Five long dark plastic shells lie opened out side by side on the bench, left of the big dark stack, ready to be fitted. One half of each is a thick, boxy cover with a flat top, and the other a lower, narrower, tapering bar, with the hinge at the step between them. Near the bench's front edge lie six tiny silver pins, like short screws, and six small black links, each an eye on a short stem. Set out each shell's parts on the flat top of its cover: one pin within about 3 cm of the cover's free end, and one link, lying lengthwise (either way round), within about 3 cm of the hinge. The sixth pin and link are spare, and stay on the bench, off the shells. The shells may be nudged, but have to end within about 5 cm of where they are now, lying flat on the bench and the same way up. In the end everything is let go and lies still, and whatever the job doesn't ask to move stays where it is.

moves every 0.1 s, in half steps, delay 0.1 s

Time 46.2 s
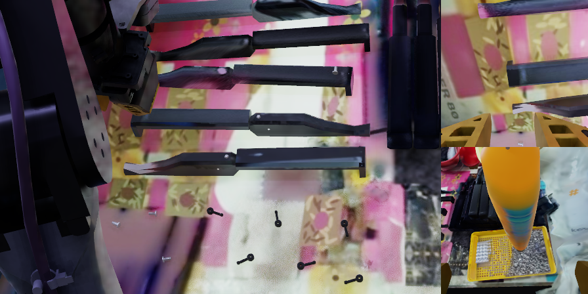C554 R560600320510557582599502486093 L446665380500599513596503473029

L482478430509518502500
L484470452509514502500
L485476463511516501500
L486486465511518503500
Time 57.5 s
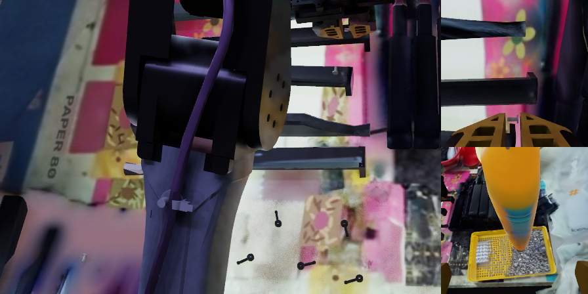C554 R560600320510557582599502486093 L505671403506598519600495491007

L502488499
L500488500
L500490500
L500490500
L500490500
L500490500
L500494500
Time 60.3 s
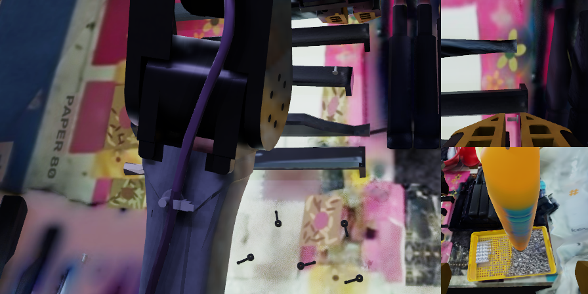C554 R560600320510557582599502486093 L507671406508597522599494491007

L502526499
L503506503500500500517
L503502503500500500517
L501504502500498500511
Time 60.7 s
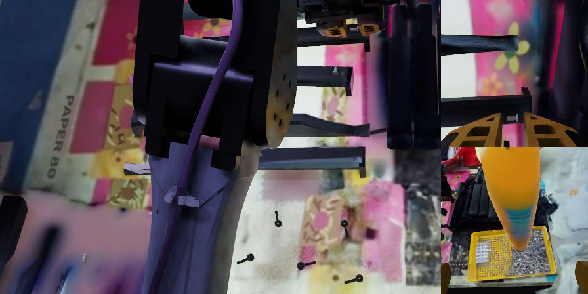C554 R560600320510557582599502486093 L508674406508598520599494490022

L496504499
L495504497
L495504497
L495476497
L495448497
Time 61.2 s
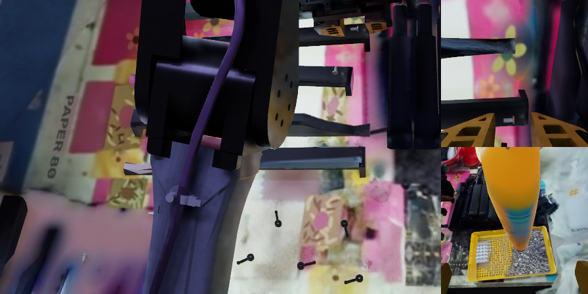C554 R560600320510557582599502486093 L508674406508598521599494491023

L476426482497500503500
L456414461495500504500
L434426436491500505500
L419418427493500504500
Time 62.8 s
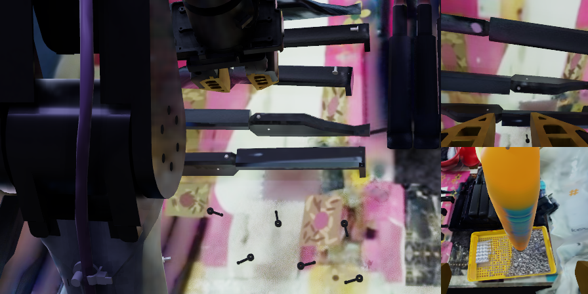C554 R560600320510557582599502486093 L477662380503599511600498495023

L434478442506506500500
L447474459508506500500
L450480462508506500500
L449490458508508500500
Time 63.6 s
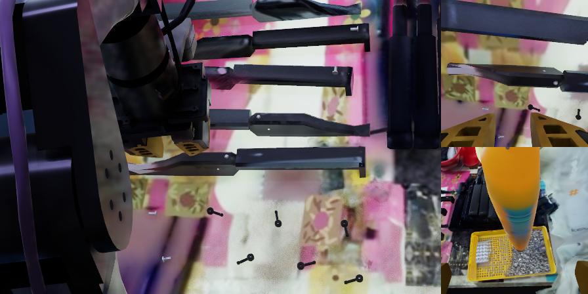C554 R560600320510557582599502486093 L460666367502600508600499495023

L460514463509508502500
L466500474509506502500
L475498486509506502500
L483496492511506503500
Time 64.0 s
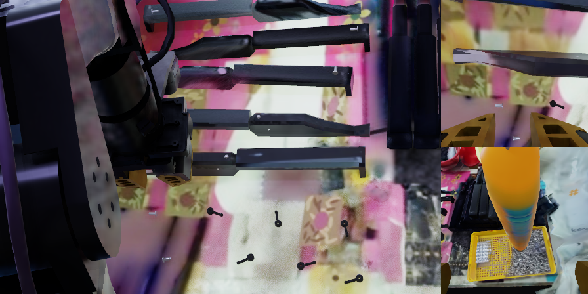C554 R560600320510557582599502486093 L455672362502600506600499494023

L484502486509506502500
L482502482505504503500
L484498486507504502500
L487496491507504502500
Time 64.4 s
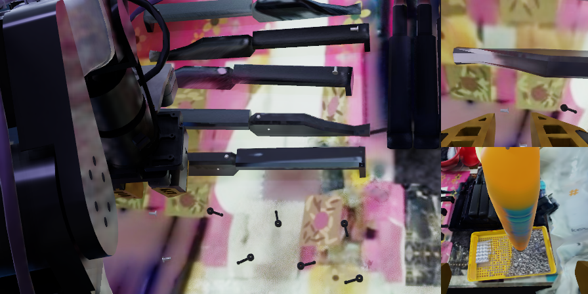C554 R560600320510557582599502486093 L453675361502600507600499493023

L488500489505504503500
L488500489
L488504487501502504500
L488502487
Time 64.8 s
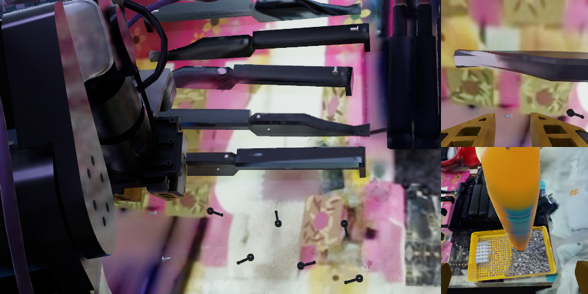C554 R560600320510557582599502486093 L453677360501600508600499493023

L490498486
L492498486
L491498484
L491498484
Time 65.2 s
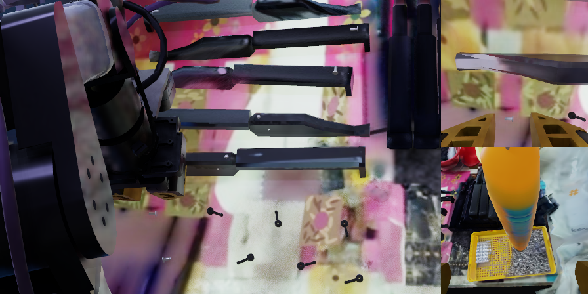C554 R560600320510557582599502486093 L452677361501600509600499493023

L491498484
L494496485
L495494491
L497490497
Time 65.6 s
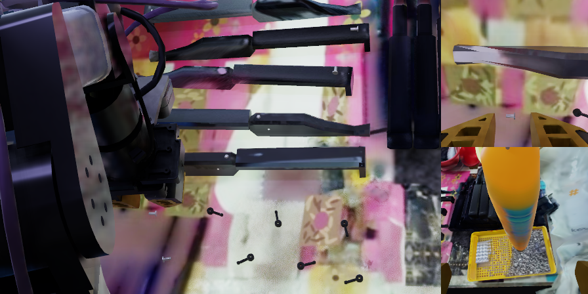C554 R560600320510557582599502486093 L452678359501600507600499492023

L496488501
L497488503
L498492501
L500496500
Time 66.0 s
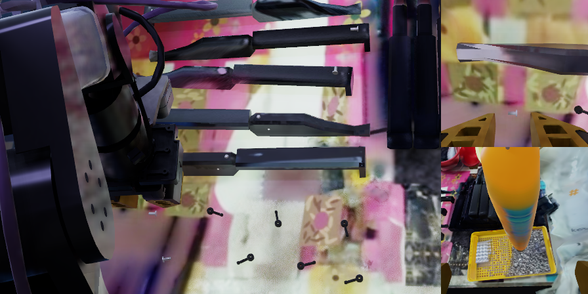C554 R560600320510557582599502486093 L451677359500600509600500492023

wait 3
L500516492494500500500
L498532484487500499500
L499538482485500500500
L499542482484500501500
L501538483485500500500
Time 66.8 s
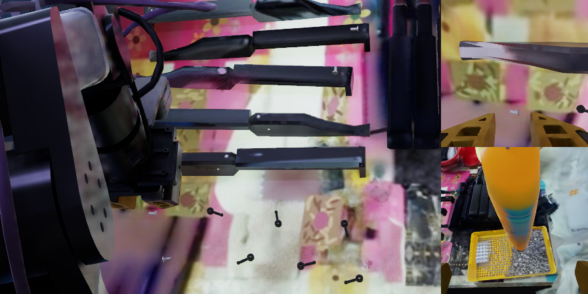C554 R560600320510557582599502486093 L451678358500600507600501492023

L501530487489500499500
L502524491491500498500
L502524491491500498500
L502524491491500498500
L502522493491500498500
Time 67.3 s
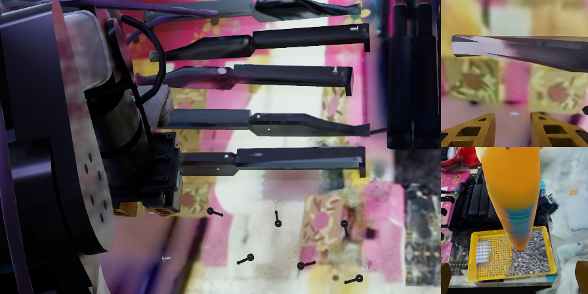C554 R560600320510557582599502486093 L451679357500600505600501492023

L502518493493500498500
L501510498
L500506500500500500495
L500506500500500500495
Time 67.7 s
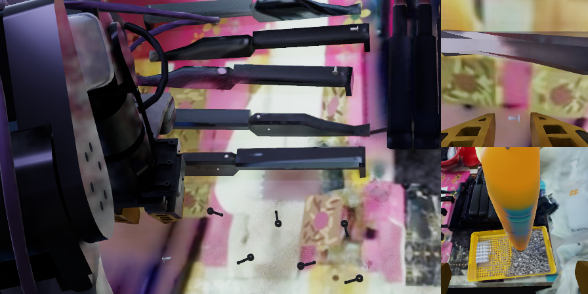C554 R560600320510557582599502486093 L451681357500600502600500492022

L500506500500500500494
L500506500498500501494
L500506500498500501494
L499506498498500501494
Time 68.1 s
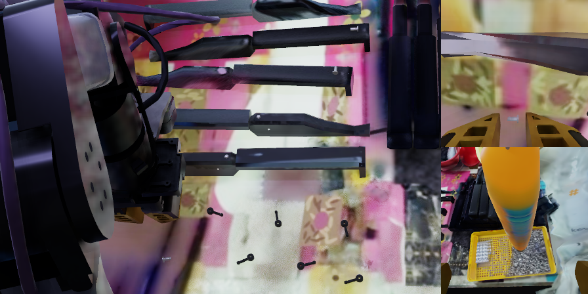C554 R560600320510557582599502486093 L451681357501600503600500492013

L499504498498500501495
L499506498498500501495
L499506498498500501495
L499504498498500501495
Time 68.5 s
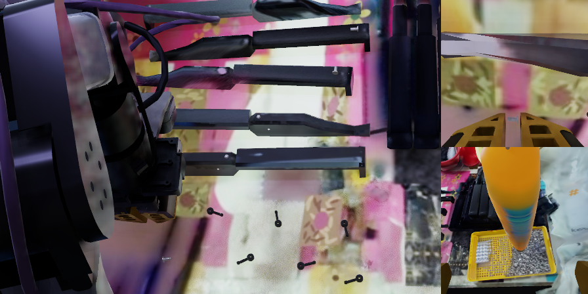C554 R560600320510557582599502486093 L451681357500600503600500492007

L499504498498500501495
L499504498498500501495
L499478498498500501507
L499452498
L497428520498502501500
L497404547502504499500
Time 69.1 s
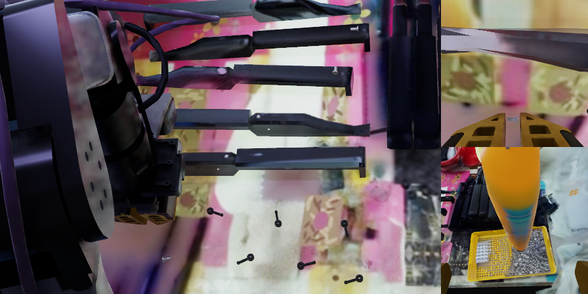C554 R560600320510557582599502486093 L451680356501600501600500492007

L496408574504506501500
L498432573500506500500
L502460558491506498500
L504472530489506499500
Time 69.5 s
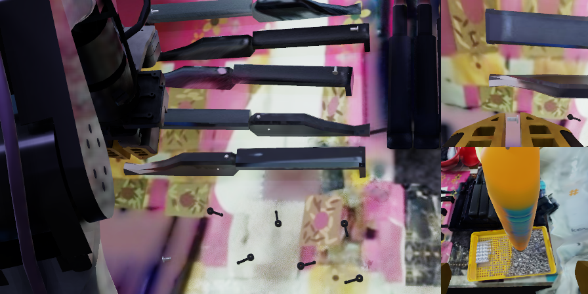C554 R560600320510557582599502486093 L449669370500600506600501491007

L503476526494506500500
L505476526496506499500
L505480534498506499500
L507482531
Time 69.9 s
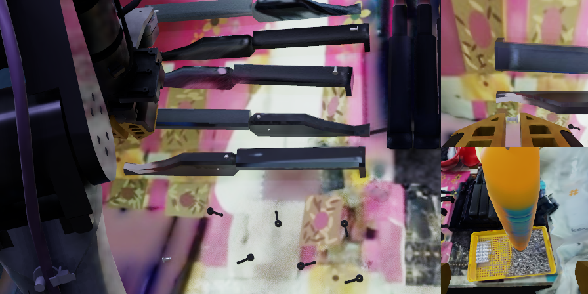C554 R560600320510557582599502486093 L448669377500600502599500490007

L509480524
L509482518500506500500
L511486516500506500500
L510490514500508500500
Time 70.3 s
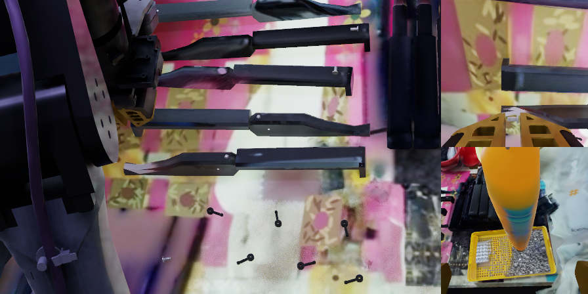C554 R560600320510557582599502486093 L447670380500600502599500489007

L511492516500508500500
L509490516502506499500
L510484514502506499500
L510480512504504499500
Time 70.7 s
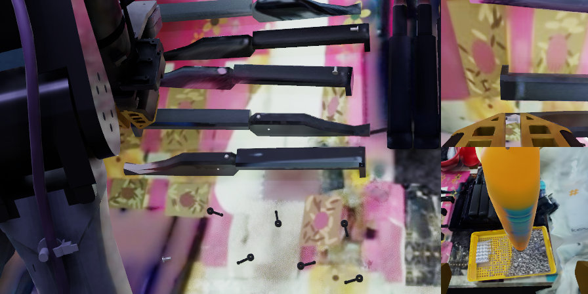C554 R560600320510557582599502486093 L447672380501600500599499488007

L510476512504504501500
L510476512
L510476512
L510476512
L509480508
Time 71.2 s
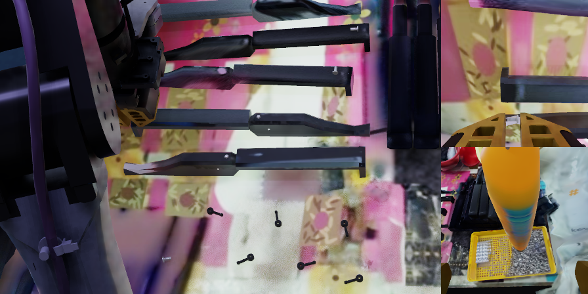C554 R560600320510557582599502486093 L448671382500600501599500487007

L506486500
L503490495
L501492498
L500492500
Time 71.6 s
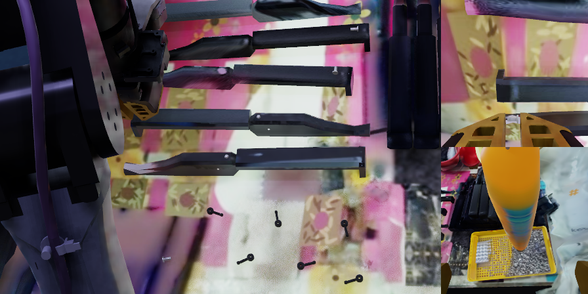C554 R560600320510557582599502486093 L449670382500600501599500486007

L501492502
L499494502
L499494502
L499494502
L499494502
L499494502
L501494502
L501494502
L501494502
L503506512
L508520521502502499500
L505526519
L504534515
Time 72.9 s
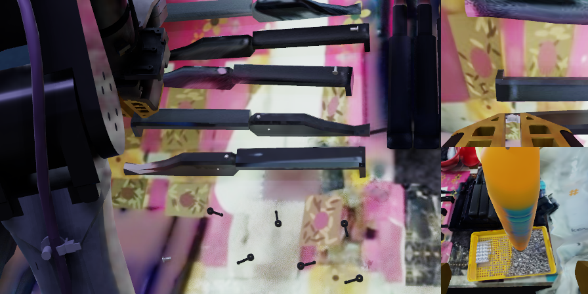C554 R560600320510557582599502486093 L449670382500600502599500485007

L503538510
L502536508
L502536506
L501536504
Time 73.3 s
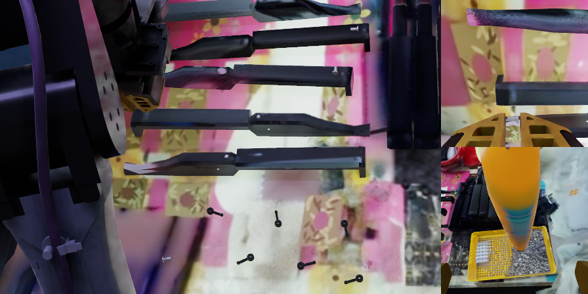C554 R560600320510557582599502486093 L449669383500600503599500485007

L501536504
L501536504
L502536501
L502528499
L501516498498500499517
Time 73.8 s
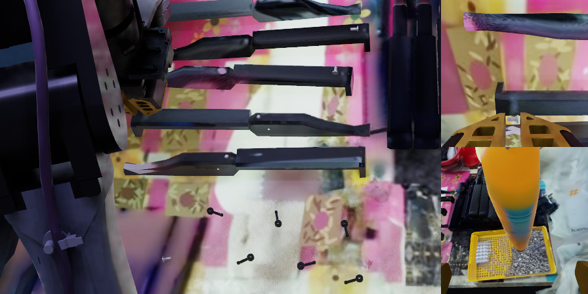C554 R560600320510557582599502486093 L449673384500600503599500485007

L501506498498500499517
L503504495498500499511
L503504495
L501502496
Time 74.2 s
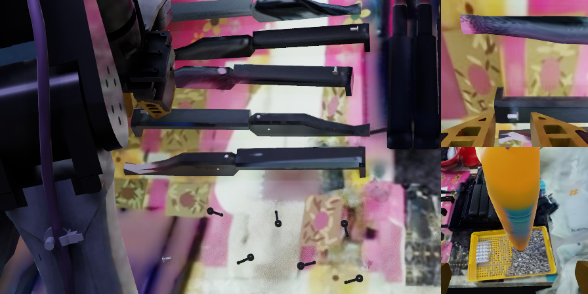C554 R560600320510557582599502486093 L449674385500600502599500485023

L501502496
L500474494
L501444496
L504424470502494499500
L507410450506488500500
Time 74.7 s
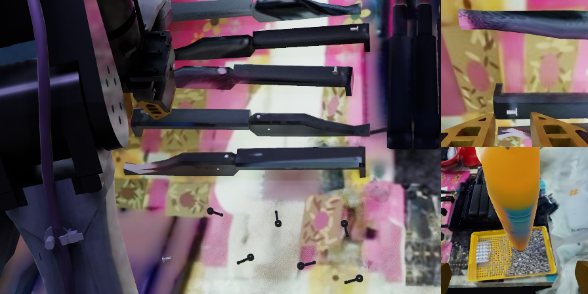C554 R560600320510557582599502486093 L449672384500600501599500485023

L510424420506486500500
L513436407508484500500
L514458404508482500500
L510472441510486499500
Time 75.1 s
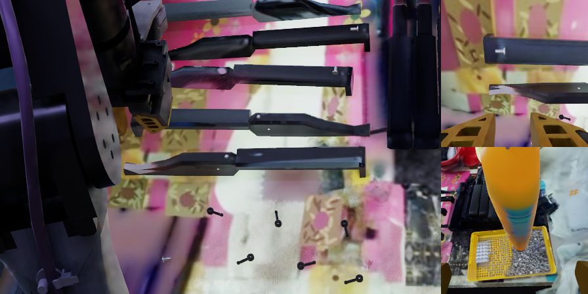C554 R560600320510557582599502486093 L451666369500600499599500490023

L508484454515486500500
L508494454519484501500
L511502437516482499500
L507490460518486499500
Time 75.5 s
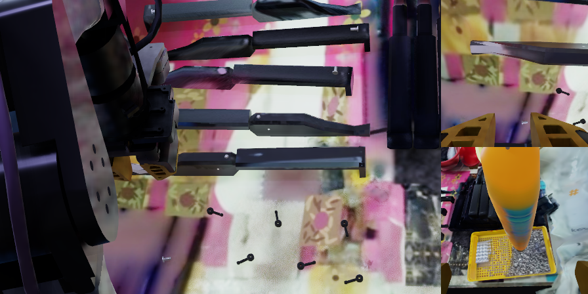C554 R560600320510557582599502486093 L453669356500600498600500495023

L507494479521486500500
L506502486521486500500
L507510479518486499500
L505506482516488499500
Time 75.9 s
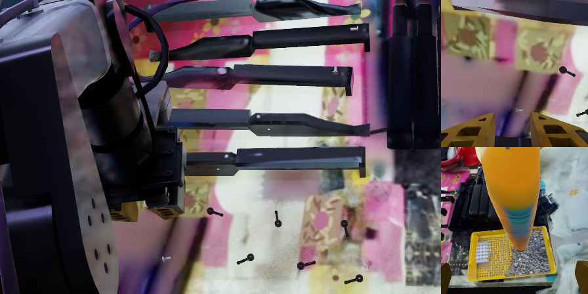C554 R560600320510557582599502486093 L454672349500600501600500499023

L505498495518488499500
L503496503518488499500
L502496508518488499500
L503496510518488499500
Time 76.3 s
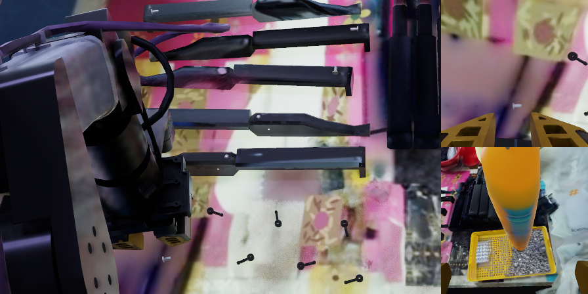C554 R560600320510557582599502486093 L454675346500600502600500502023

L503496510516488499500
L503494510516488499500
L503494510516488499500
L503490510516490499500
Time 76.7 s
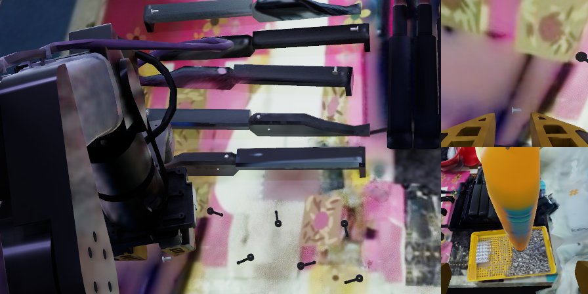C554 R560600320510557582599502486093 L455678345499600504600500506023

L502486514516492499500
L501482516515494500500
L501480516514496498500
L502480514512496499500
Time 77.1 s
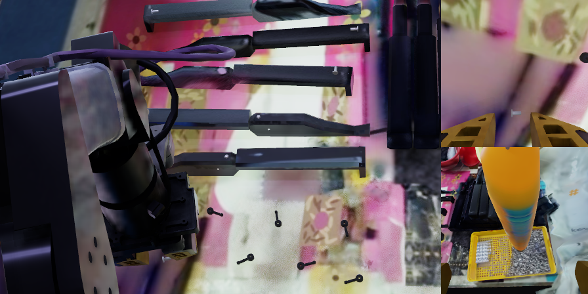C554 R560600320510557582599502486093 L455679345499600505600500508023

L502480514512496499500
L501484512510496499500
L502490506506498498500
hold
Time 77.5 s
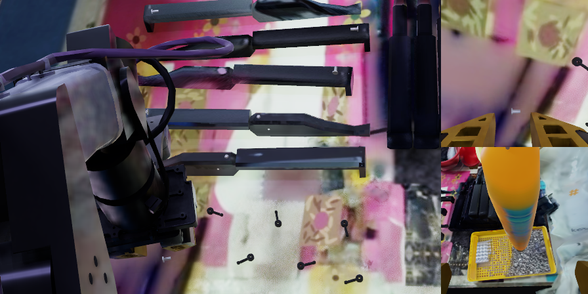C554 R560600320510557582599502486093 L455676347499599510600500509023

hold
hold
hold
hold
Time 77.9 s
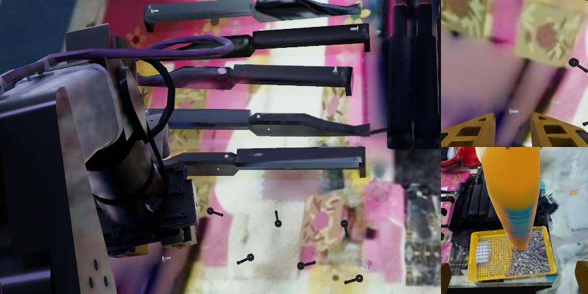C554 R560600320510557582599502486093 L455676346500599510600500509023

L502516493494500500500
L502532487485500500500
L502538485484500501500
L501540483482500501500
L502530487486500502500
L500520492490500503500
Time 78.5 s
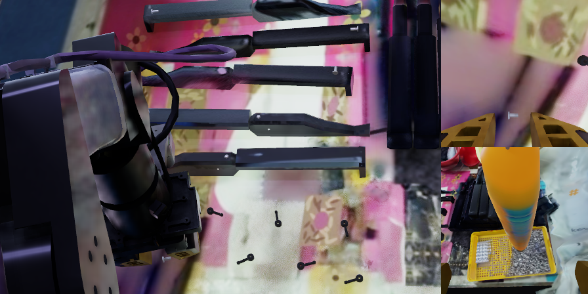C554 R560600320510557582599502486093 L456680345500600505600499510023

L500516492492500502500
L498516492492500502500
L497516490492500502500
L497516490492502502500
